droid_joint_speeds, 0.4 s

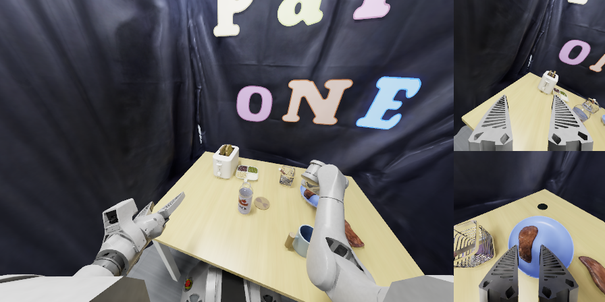R joints -54 6 25 -105 36 -65 -58, 436 -484 75, 44 -47 -76, -77 -63 -6, 58. L joints 140 -17 -10 -167 -18 31 -12, 220 251 250, 94 -3 -34, 9 -94 32, 119. Base. Camera -119 25 660, 87 0 -50, 0 -100 0

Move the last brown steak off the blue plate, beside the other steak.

[0.08, 0.09, 0.02, 0.07, -0.19, 0.06, 0.06, 0.52, 0.00, 0.00, 0.00, 0.00, 0.00, 0.00, 0.00, 0.01, 0.000, 0.000, 0.000]
